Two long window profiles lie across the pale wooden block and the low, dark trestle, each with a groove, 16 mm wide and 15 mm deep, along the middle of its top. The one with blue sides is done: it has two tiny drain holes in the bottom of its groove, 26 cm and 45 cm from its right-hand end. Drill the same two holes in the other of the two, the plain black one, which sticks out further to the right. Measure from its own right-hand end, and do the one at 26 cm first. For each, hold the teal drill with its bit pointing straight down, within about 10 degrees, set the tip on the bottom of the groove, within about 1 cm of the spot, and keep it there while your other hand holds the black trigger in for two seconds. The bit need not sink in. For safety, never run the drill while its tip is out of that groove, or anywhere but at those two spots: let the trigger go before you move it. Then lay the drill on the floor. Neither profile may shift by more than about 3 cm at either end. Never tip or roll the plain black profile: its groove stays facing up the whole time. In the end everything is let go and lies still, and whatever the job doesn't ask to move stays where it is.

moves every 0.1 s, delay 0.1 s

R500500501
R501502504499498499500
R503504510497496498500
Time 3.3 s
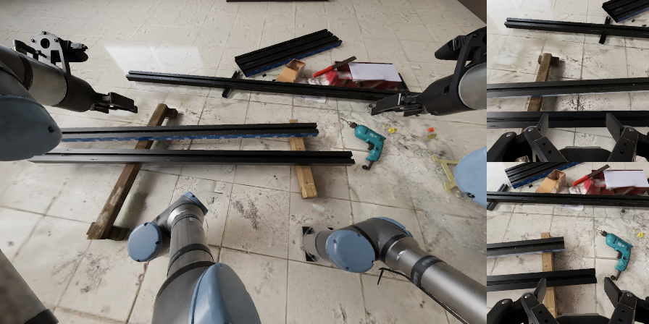C566 R602582330503588547600500493087 L405584336501588547600500498088

R505507517496494497500
R508509525494491496500
R512513532493489495500
R517518539491486495500
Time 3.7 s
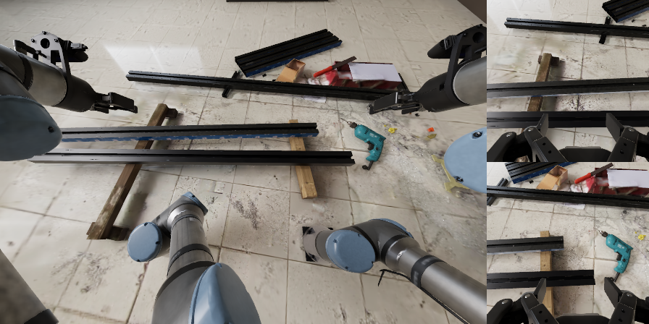C566 R604584334503590544600497499087 L405584336501588547600500498088

R523524545490484495500
R529531550489481495500
R537537554489479496500
R544544557489478497500
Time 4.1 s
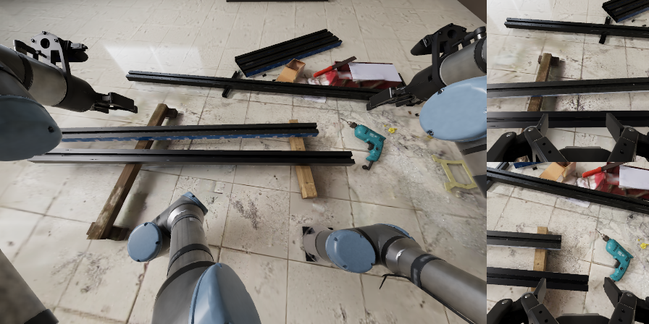C566 R609590345502593536599493513087 L405584336501588547600500498088

R553552558489477499500
R561559558490476500500
R569566556491475502500
R576573552492475503500
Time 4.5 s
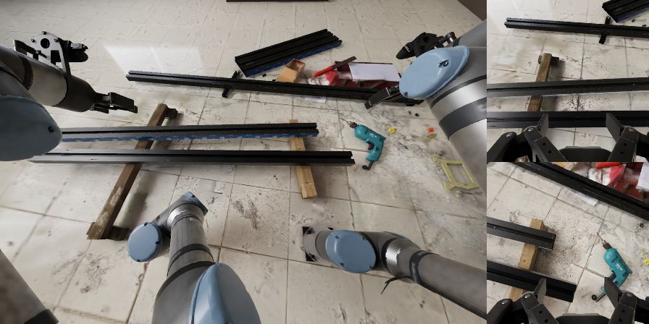C566 R622603359497596527594494532087 L405584336501588547600500498088

R582579546494475504500
R587584539495475506500
R590588532497476507500
R569568522498482505500
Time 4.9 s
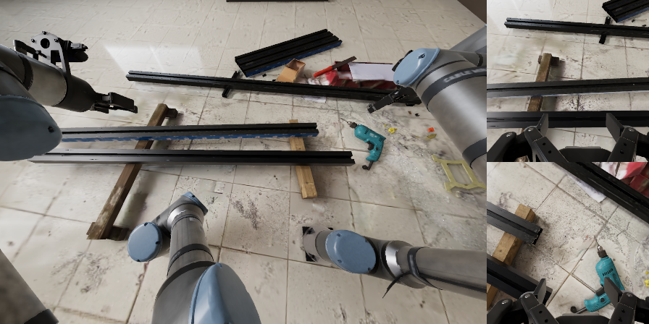C566 R641622370488597520586500552087 L405584336501588547600500498088

R569569516500483506500
R569570510501484506500
R572575506502484507500
R573577501503484507500
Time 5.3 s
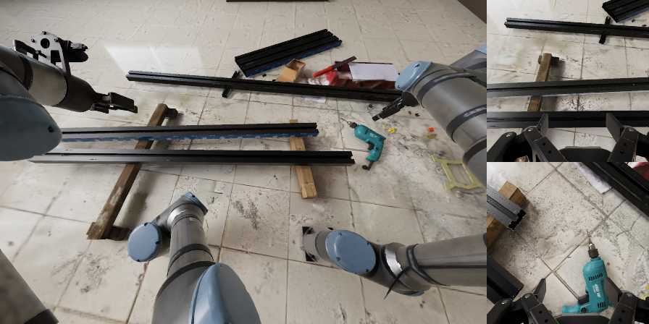C566 R658639374480596517577504563087 L405584336501588547600500498088

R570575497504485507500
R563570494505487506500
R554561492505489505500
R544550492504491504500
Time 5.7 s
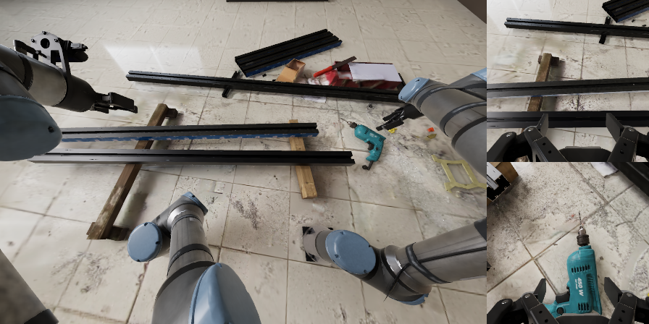C566 R674656373473595517569506572087 L405584336501588547600500498088

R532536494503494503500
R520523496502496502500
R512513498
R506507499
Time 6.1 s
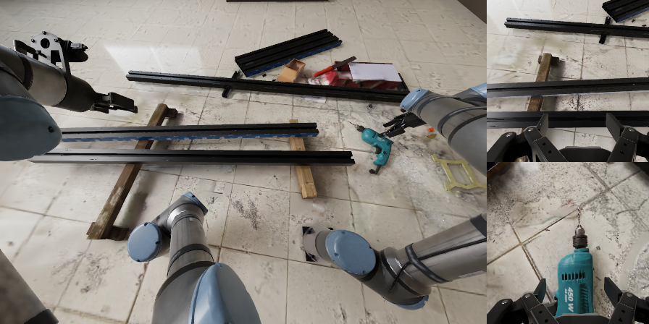C566 R681664372470594518565506576087 L405584336501588547600500498088

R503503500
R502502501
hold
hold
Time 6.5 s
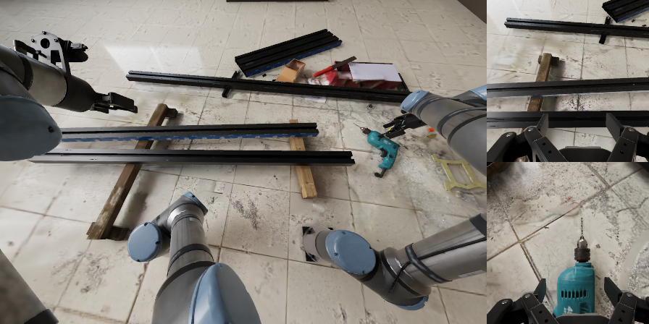C566 R682665371469593518564506576087 L405584336501588547600500498088

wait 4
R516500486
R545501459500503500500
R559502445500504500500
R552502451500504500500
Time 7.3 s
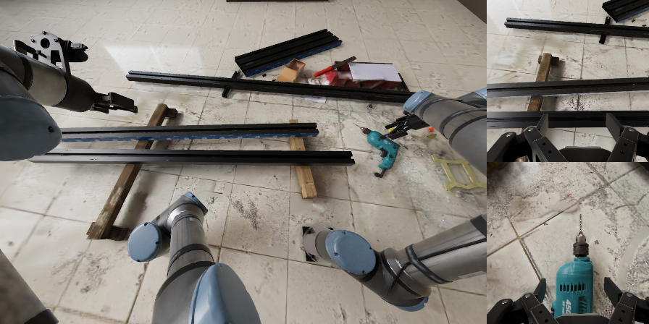C566 R688665367470593519565506576087 L405584336501588547600500498088

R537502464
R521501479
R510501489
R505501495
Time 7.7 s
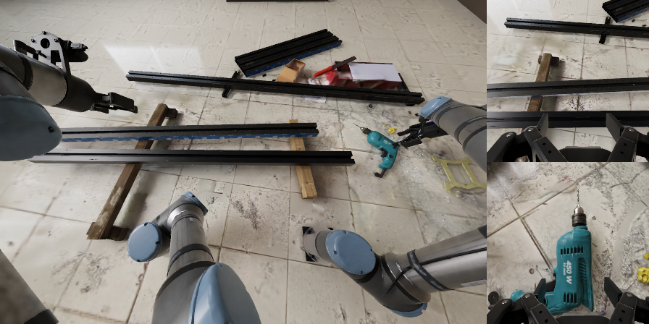C566 R697666358470593520567506574087 L405584336501588547600500498088

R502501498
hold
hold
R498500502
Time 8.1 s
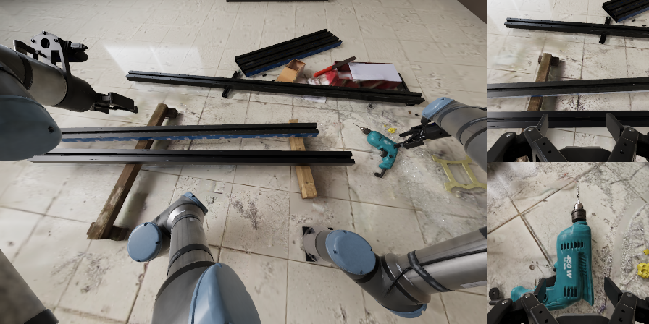C566 R697666358470593520567506574087 L405584336501588547600500498088

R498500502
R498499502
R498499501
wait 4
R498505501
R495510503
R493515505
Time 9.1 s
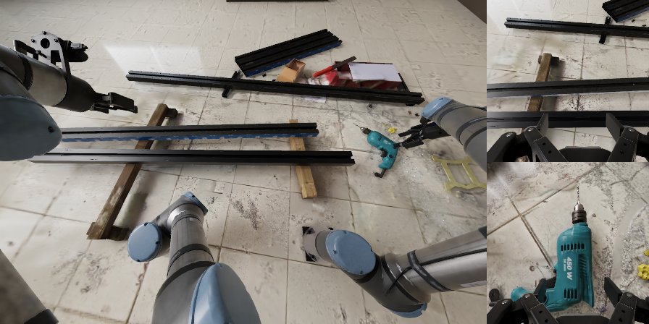C566 R697666358470593520567506574087 L405584336501588547600500498088

R492518506
R492521506
R492523505
R492524505
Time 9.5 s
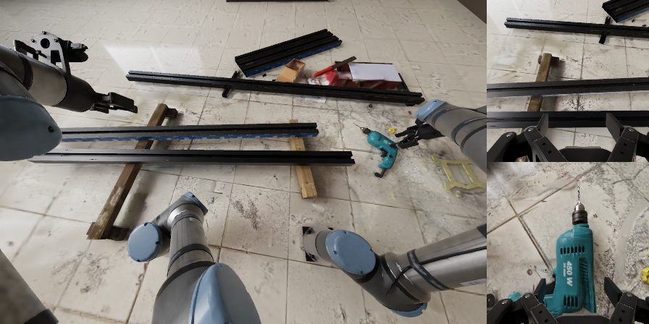C566 R695670359470593520567506574087 L405584336501588547600500498088

R492525505
R492525505
R493526505
R493523504
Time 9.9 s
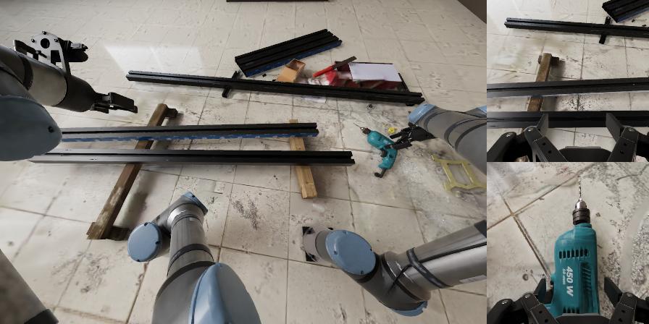C566 R693675361470593520567506574087 L405584336501588547600500498088

R494521504
R495519503
R496515502
R497512502
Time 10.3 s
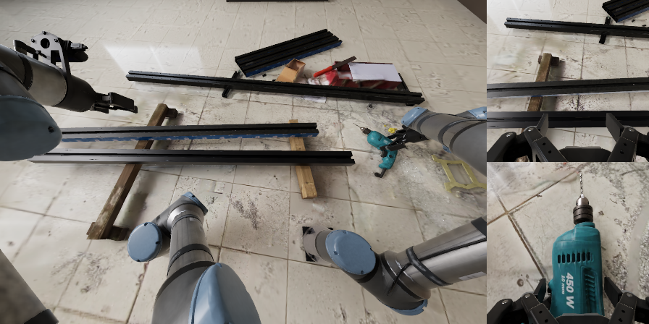C566 R692680362470593520567506574087 L405584336501588547600500498088

R498508501499500500460
R498506500499500500460
R499504500499500500460
R500504500
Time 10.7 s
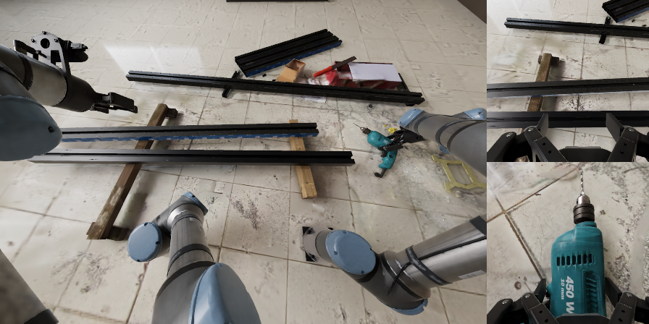C566 R691681362470593520567506574080 L405584336501588547600500498088

R500503500500500500460
R500503500500500500460
R500503500500500500460
R500503500
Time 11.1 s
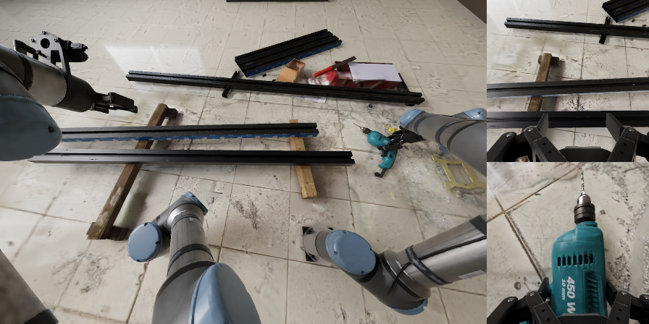C566 R692681362470593520567506574080 L405584336501588547600500498088

R500503499
R500500500
hold
R500499500
hold
R500493500
R500487500
R500481500
R501476501
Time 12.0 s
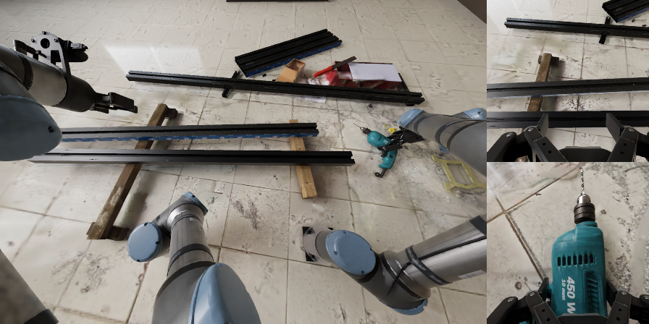C566 R691681361470594519567507574080 L405584336501588547600500498088

R502471502
R502470502
R502470502
R502470502
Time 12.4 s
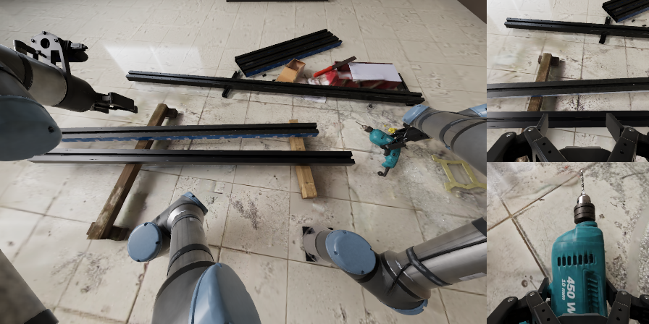C566 R691675362470594519567507574080 L405584336501588547600500498088

R501475502
R501481502
R501486501
R501490502
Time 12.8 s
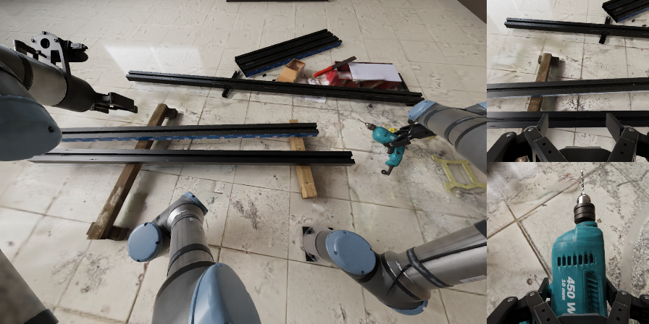C566 R691671362470594519567507574080 L405584336501588547600500498088

R502492502
R502493502
R502494502
R501495502
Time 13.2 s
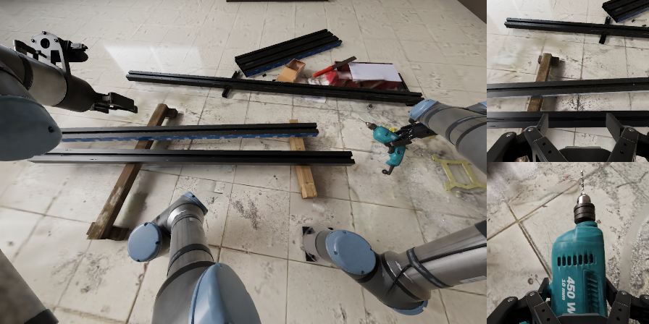C566 R691670362470594519567507574080 L405584336501588547600500498088

R501496501
R501498500
hold
hold
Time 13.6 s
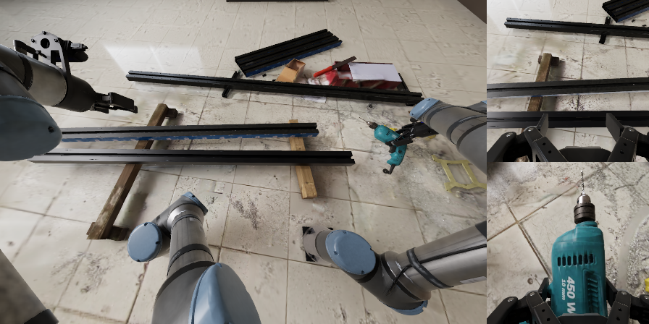C566 R691669362470594520567506574080 L405584336501588547600500498088

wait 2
R497500500
R488497502498502503490
R475492504496505506490
R457486506494508510490
R439479508490511514490
R423472508487514517490
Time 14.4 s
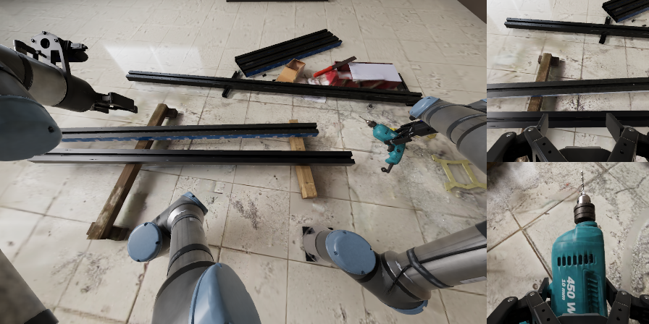C566 R685666363466592518570512570080 L405584336501588547600500498088

R408465507483516520490
R395458504478519522490
R384452500474521523490
R376447495470523524490
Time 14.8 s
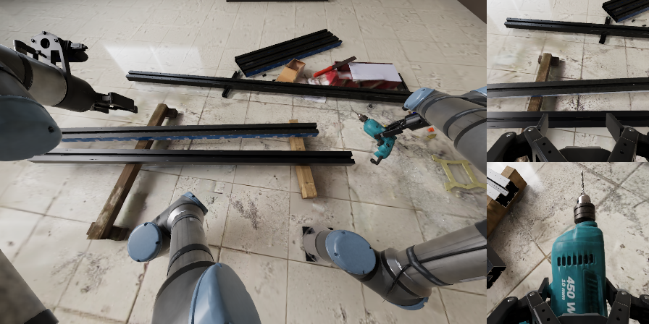C566 R663657365453588511575533557080 L405584336501588547600500498088

R403458494475518518490
R400455488472518518490
R397451483468519517490
R387443477463521518490
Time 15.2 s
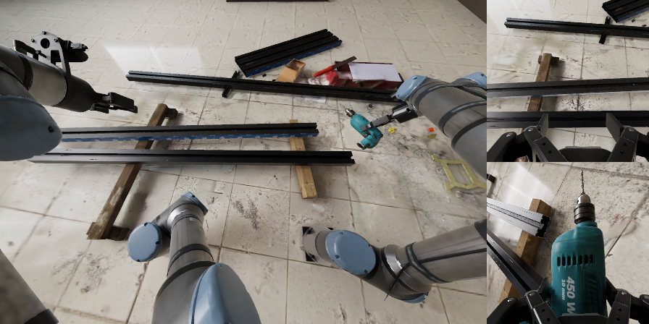C566 R638646363440580500575556534080 L405584336501588547600500498088

R410454480470516514490
R407450475466517513490
R407448470463517512490
R401443464458518511490
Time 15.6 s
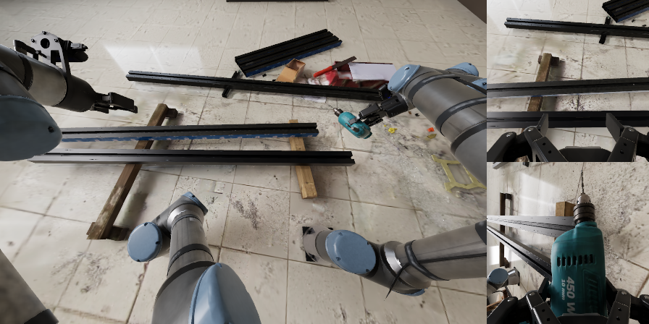C566 R615633358430570489570571505080 L405584336501588547600500498088

R399439459455518510490
R403439456454517508490
R411442456455516506490
R421446457458514504490
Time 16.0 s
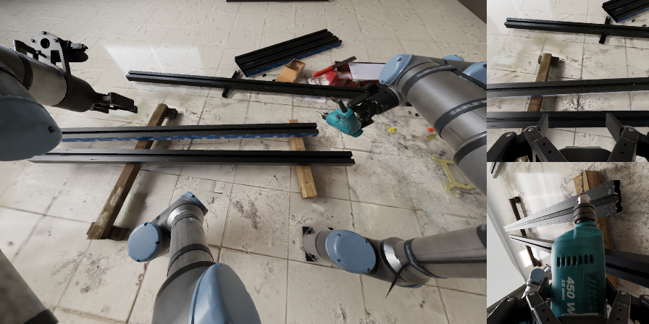C566 R591619349422558477562571468080 L405584336501588547600500498088

R432452461461512502490
R443460465466510501490
R455468471472508500490
R468477479480505500490
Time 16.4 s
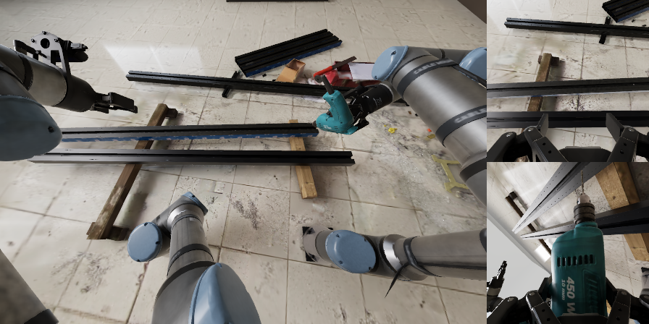C566 R575607340418548468557559442080 L405584336501588547600500498088

R479486486487503500490
R488492492492502500490
R493497495496501500490
R496499497
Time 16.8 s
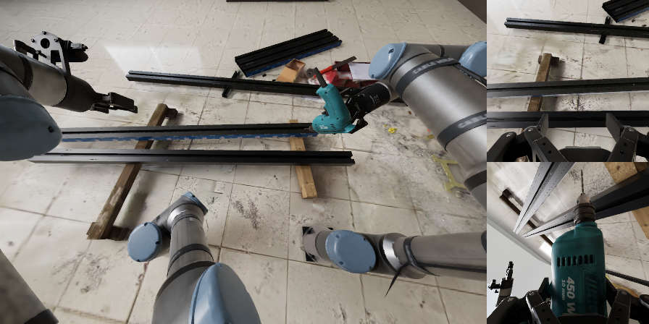C566 R571604337417545466555552435080 L405584336501588547600500498088

R498500498
R498501499
hold
hold
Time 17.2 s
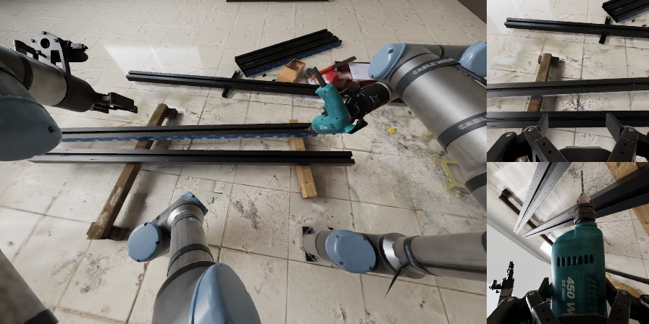C566 R570603336417545466555552435080 L405584336501588547600500498088

R498501499496501499490
R493503498487503498490
R486505497474505495490
R480508496462507493490
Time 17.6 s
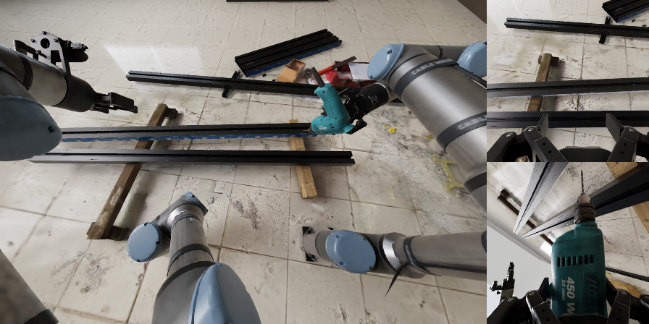C566 R569604336417543464555547431080 L405584336501588547600500498088

R475508495454509490490
R475507496453509489490
R479506497460507490490
R485504498472505493490
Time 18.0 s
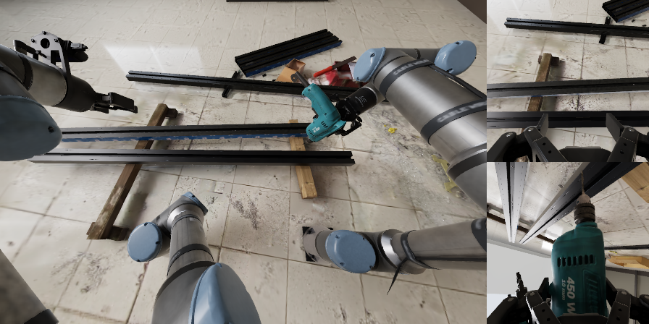C566 R563606334417535456551514415080 L405584336501588547600500498088

R491502499483502495490
R496501500492501497490
R498501501496500499490
hold
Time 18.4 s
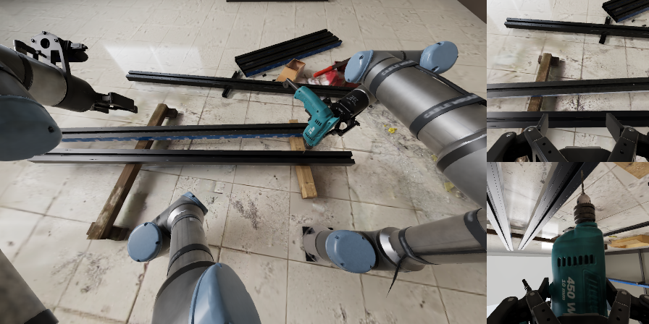C566 R561606334418532453550500413080 L405584336501588547600500498088

hold
hold
L507502502500502498500
L525507506500507493500
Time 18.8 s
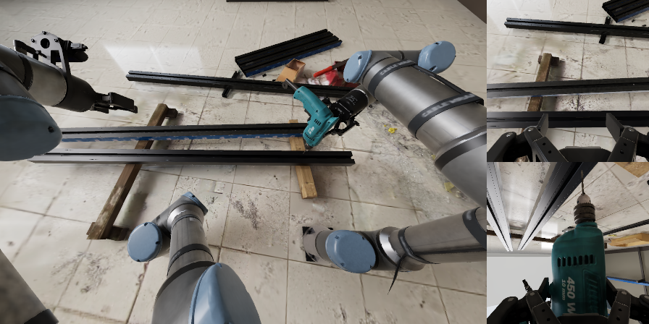C566 R561607334418531452550499413080 L405584336501588547600500498088

L554514510500515485500
L587519513500524476500
L618521512500531467500
L642516506500536459500
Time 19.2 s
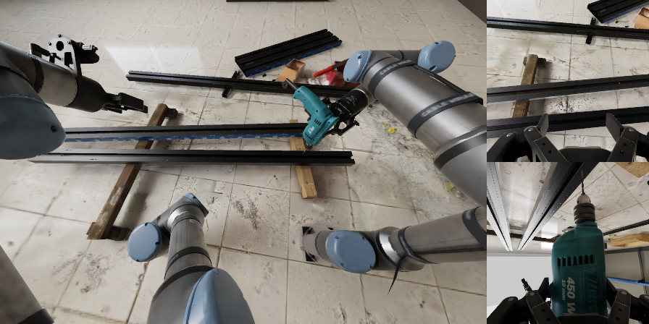C566 R561607334418531452550499414080 L419587339520587546598486484088

L616511502500529467500
L623502494499529463500
L625493487499527460500
L630485482498526456500
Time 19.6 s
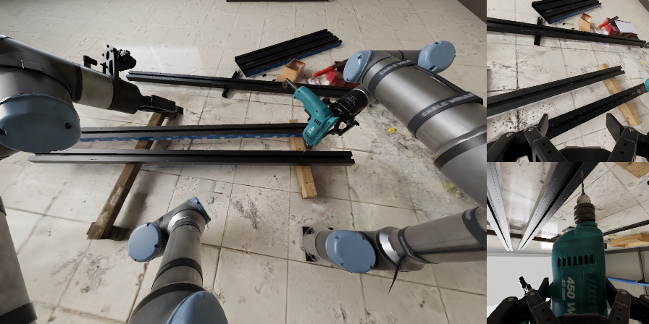C566 R561607334418531452550499414080 L450590340556575536582458460088

L602486484498520465500
L595481482497517465500
L582479482496514468500
L572479483496511470500
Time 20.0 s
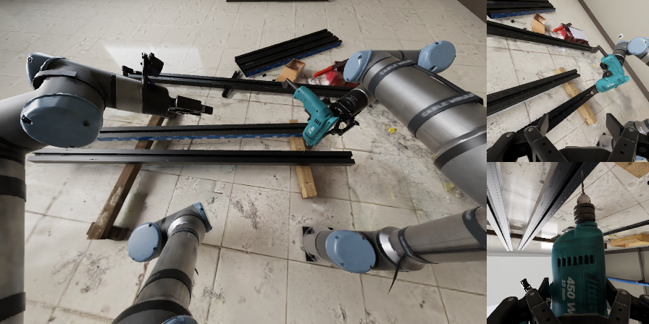C566 R561607334418531452550499414080 L476586336582553523556435449088

L556482487496508476500
L537488491497505484500
L521493495498503490500
L511497497499502495500
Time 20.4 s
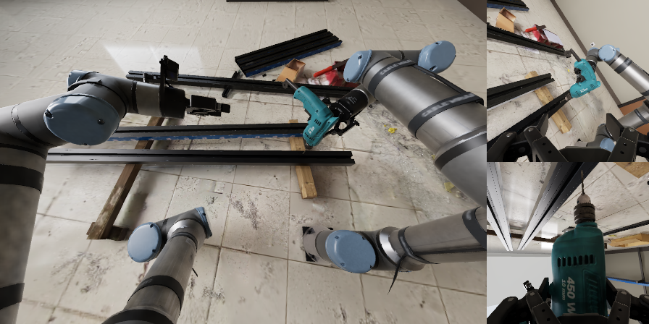C566 R561607334418531452550499413080 L489582333591537516540425448088

L505499499
L503500499
hold
L504499499499500499500
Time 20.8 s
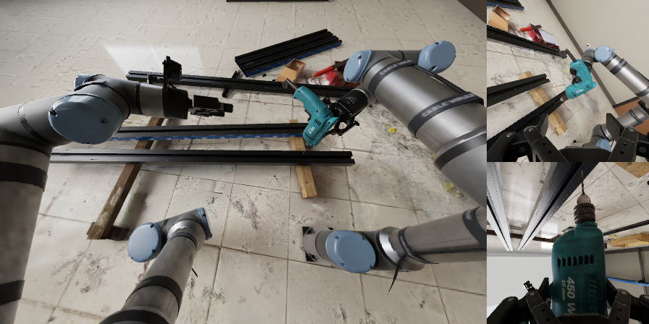C566 R561607334418531452550499413080 L490582332592536515538424447088

L511496498499501495500
L521491495497502490500
L534485493496503483500
L545480491494503477500
